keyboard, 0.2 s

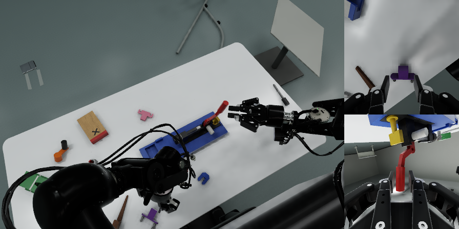R 209 716 367, -96 18 21, -24 -18 -95, 29. L -57 790 67, -16 95 -27, 87 1 -48, 45. Camera 847, 0 89 45, 100 0 0

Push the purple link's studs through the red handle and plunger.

L> a5 f10 s8 i5 l3 x1
